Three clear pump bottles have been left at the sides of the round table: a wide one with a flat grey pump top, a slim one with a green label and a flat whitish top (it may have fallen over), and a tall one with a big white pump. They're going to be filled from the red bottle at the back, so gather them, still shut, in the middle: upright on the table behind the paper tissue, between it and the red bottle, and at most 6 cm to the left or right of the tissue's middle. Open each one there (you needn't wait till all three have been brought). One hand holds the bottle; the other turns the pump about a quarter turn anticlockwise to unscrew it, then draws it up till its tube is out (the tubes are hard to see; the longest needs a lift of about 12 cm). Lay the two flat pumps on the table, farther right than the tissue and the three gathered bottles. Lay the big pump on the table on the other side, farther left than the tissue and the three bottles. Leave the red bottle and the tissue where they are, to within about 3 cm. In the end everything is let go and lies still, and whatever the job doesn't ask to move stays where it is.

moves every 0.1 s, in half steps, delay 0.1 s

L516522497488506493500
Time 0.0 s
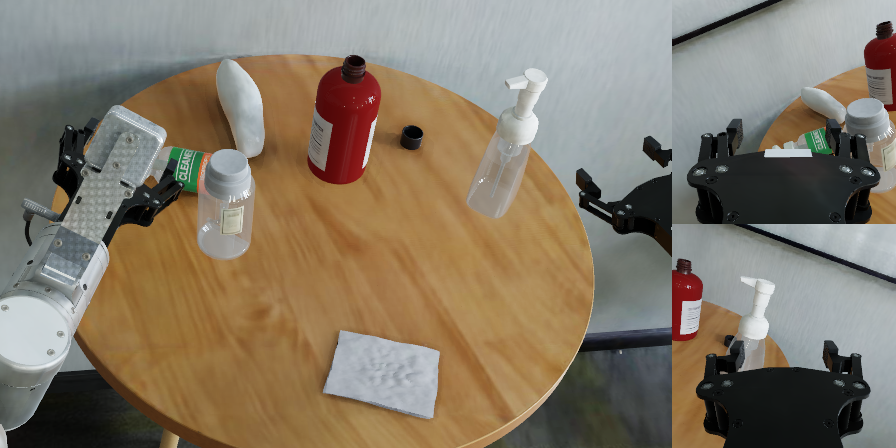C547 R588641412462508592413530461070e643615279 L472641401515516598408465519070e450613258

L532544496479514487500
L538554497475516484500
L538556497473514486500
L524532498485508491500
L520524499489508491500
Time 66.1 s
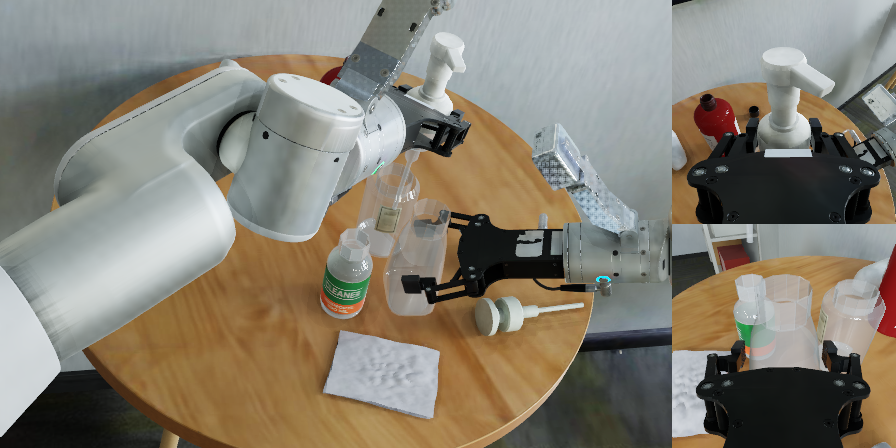C547 R540665396410538521477499403069e626600315 L532619396545550573416498554041e444591290

R551478489 L430526503481510517490
R571470489500506500500 L434534501481510519490
R569468489502508502500 L436538502481510519490
R567466487502512504500 L442544502481510519490
R567464489502518504500 L444548502481508521490
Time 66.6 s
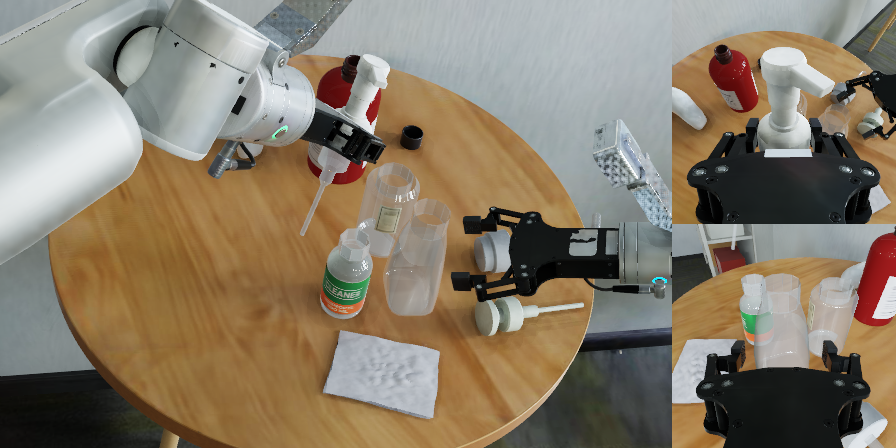C547 R554658394411536526471499404069e640597309 L517628395543569558423495563041e439582292

R567462489502520504500 L448554500481508521490
R567462487502520504500 L456556501483510521490
R565462488502520504500 L460558499483510521490
R563464488502518504500 L460558499483510521490
R555468490502518504500 L458558501482510523490
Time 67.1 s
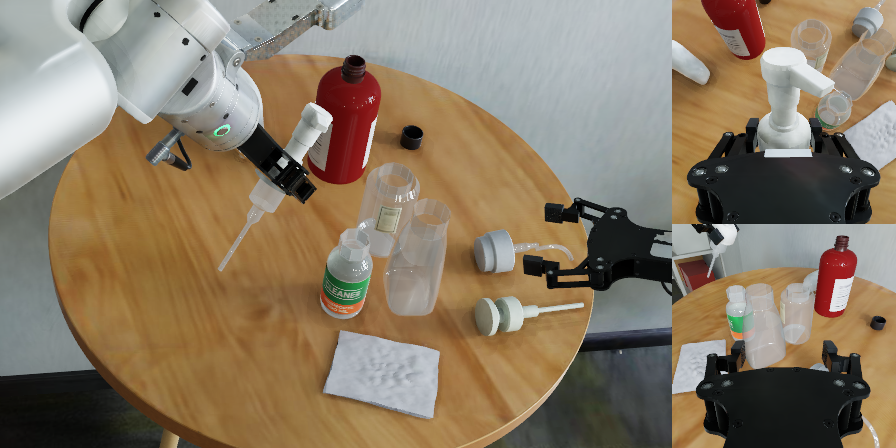C547 R572648392417532545453500412069e657592296 L503645394532586540430493571041e442576298

R549472491502520504500 L458558501482510523490
R541476491502520504500 L460558499484510523490
R537478491504520504500 L458558499486510523490
R531482492504518504500 L462556499484510523490
R525484492502518504500 L462556501484510523490
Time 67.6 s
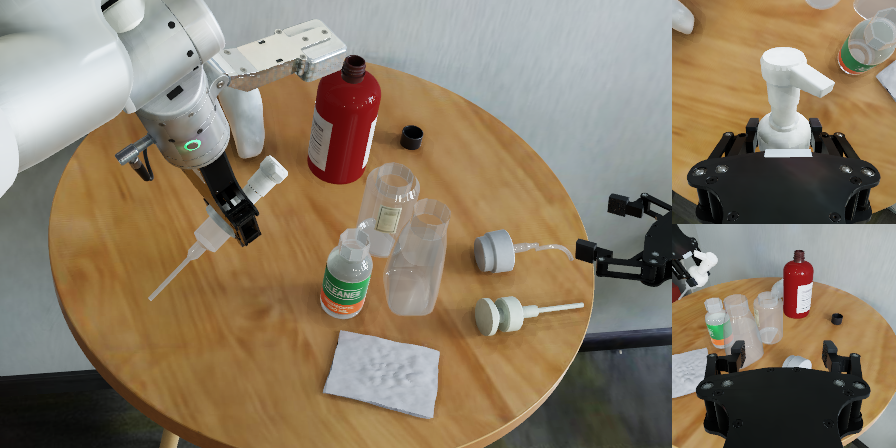C547 R581643391425528560437500422069e664587288 L493660393516596524439490579041e449573306

R521486493502520504500 L470550502486510523490
R519486493504518504500 L474546500488508525490
R511494493502510502500 L490524501493506516490
R508494495502512502500 L496522500493506516490
R510492499502516504500 L492526501491508519490
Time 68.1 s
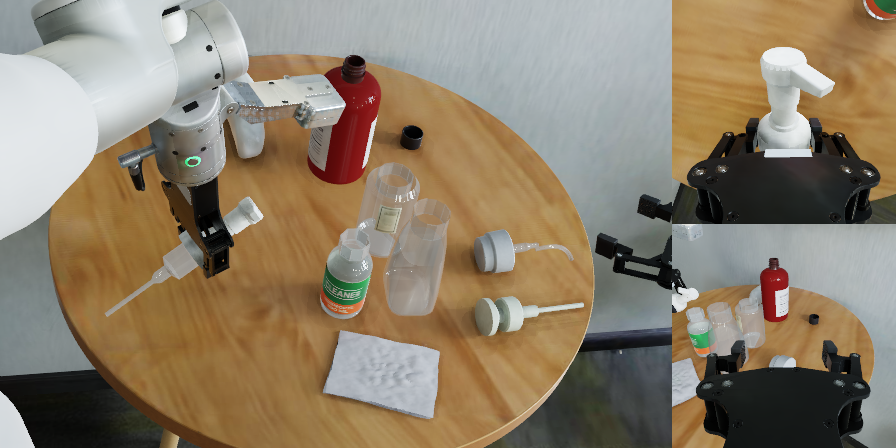C547 R585641390433525570428500431069e667585284 L487668393502599516445488583041e459572312

R506494496502510502500 L500520500493506514490
R502496496 L498516504495506516490
R500496498e501506492 L496516502493506518490
Re498506494 L508516501493506516490
L502514502497504510490
